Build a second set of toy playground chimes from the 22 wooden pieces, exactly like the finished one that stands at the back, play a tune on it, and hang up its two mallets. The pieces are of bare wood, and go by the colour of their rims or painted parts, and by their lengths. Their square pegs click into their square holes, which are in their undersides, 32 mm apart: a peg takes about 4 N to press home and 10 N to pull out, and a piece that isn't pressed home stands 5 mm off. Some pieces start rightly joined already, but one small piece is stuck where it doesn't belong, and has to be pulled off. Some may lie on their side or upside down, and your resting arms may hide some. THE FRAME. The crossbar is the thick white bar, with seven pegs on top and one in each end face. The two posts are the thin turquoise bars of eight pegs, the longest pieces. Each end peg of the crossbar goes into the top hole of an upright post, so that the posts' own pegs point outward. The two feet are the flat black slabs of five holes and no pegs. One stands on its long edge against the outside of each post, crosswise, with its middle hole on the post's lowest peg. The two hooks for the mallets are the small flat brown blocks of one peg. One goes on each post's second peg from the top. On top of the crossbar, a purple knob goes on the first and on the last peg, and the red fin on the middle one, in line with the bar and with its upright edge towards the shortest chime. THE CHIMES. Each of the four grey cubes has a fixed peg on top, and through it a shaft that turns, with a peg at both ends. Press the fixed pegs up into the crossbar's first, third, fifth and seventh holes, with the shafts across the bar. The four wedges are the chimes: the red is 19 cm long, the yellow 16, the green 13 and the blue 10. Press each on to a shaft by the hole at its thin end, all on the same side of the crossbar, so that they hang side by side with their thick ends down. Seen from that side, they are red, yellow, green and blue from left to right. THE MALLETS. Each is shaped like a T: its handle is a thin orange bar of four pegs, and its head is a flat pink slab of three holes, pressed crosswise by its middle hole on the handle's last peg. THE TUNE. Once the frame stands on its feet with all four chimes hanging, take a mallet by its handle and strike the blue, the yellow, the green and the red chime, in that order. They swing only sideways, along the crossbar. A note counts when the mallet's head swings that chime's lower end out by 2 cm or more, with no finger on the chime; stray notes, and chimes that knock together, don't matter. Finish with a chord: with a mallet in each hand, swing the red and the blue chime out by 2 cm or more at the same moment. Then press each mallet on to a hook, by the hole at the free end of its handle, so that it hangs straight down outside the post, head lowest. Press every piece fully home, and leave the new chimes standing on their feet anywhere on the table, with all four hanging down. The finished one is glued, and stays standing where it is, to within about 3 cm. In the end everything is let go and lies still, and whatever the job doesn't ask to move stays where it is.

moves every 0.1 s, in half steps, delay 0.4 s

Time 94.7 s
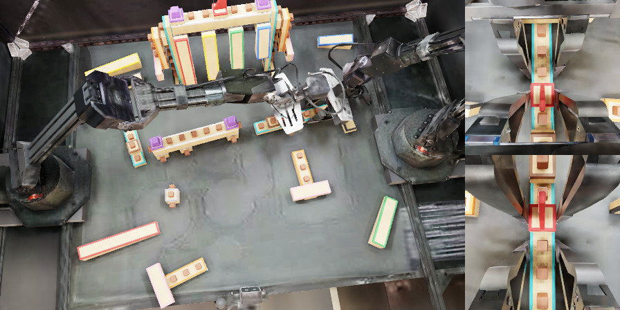C571 R551724358452587489474498597031 L543720356551585516474498596031

R515514493 L538408501506500477490
R513512494 L536410501506500477490
R513512494 L534422500504502480490
R513512494 L534424500504502480490
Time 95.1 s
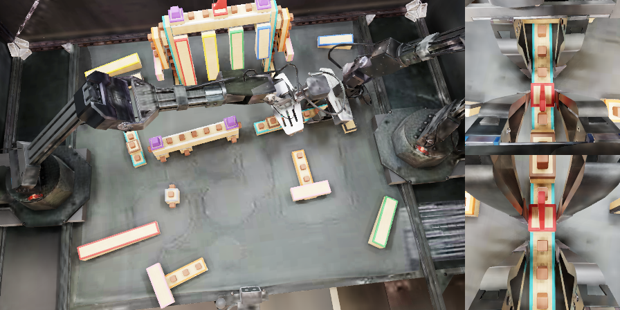C571 R551724358452587489474497596031 L543720356550585517473497596031

R513512494 L534424502504502480490
R513512494 L534426500504502480490
R513512494 L534424500504502480490
R512512492 L522444497504500486490
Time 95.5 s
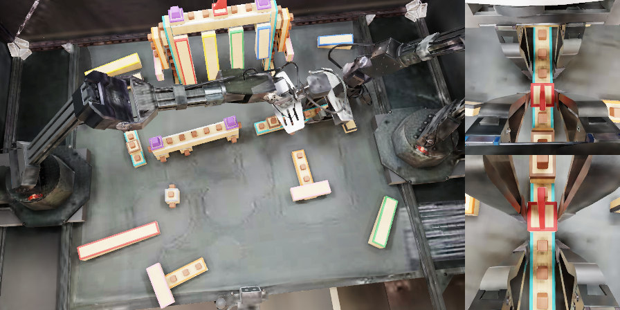C571 R551724358452587489474497596031 L543718356551584517473497596031

R513512494 L511472495502500493490
R513512494 L506490492
R513512494 L501498497
R512512492
R513512494
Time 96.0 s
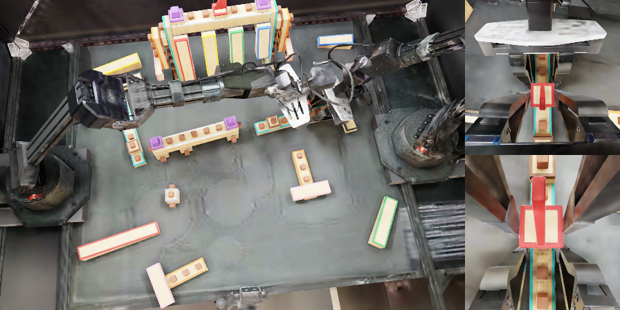C571 R551724358452587489474497596031 L547709357558579519473497596031

R513512494
R513512494
R512514492
R506504498499500498490 L497504503
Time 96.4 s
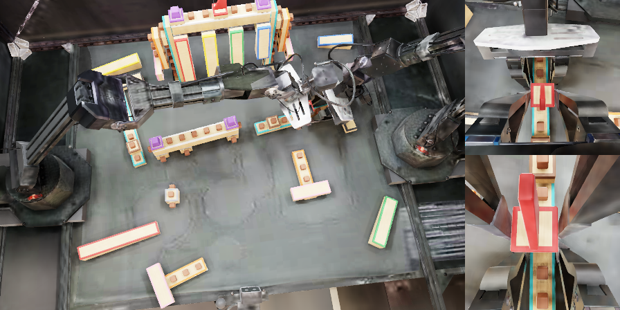C571 R551724358452587489474497596031 L548708356559579519473497596031

R500494500
R500494500500500500533
R501496502500500500533
R499496503503498501528 L498504501
R499498503503500501508
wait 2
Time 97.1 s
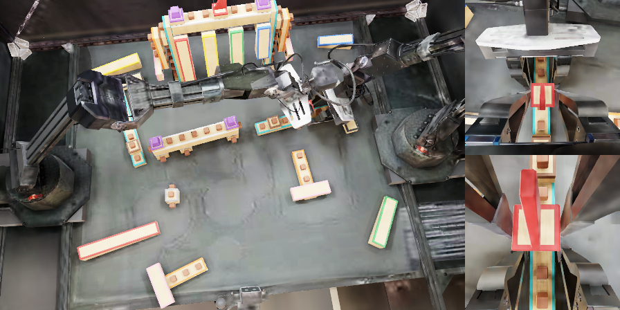C571 R552724357453588489474498597045 L548708356559578519473497596030

R498496501
L496492499
L492484496
R504490501 L464468490499500503490
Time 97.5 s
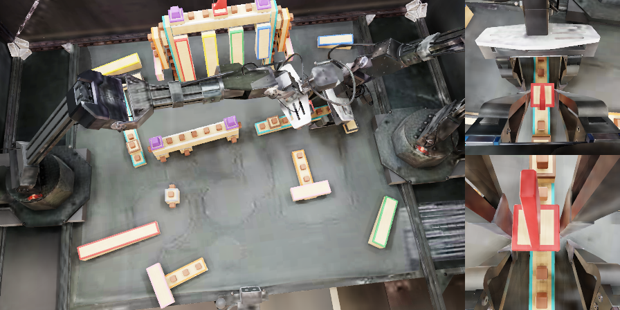C571 R552724358453588489474498596063 L548708356559578519473497596030

R509480501 L435454487
R518464505 L406452479499500503490
R528454508 L389460474497500503490
R525458507509482501500 L373470470
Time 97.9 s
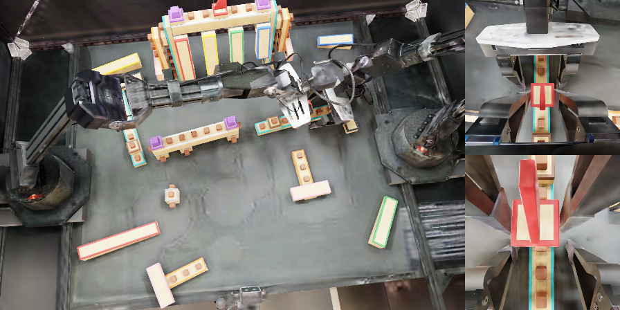C571 R552723358453587490474497597063 L546706355558579519473497596030

R516466503520464502500 L367478470499500504490
R508468498528448504500 L363490471
R499464498533438506500 L361498472498500507490
R489456499538432509500 L361508472498500507490
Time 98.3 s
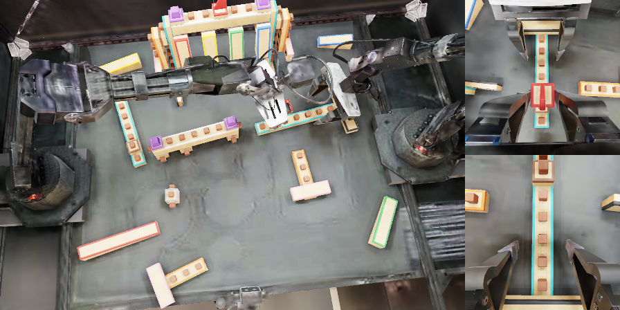C571 R554717358452587489472496596063 L530697351557580518473498596030

R482452495540428508500 L362516474498500507490
R474448491543426510500 L371526477498500507490
R469446489543426510500 L380532478498500507490
R465446488543426510500 L402544482497498509490
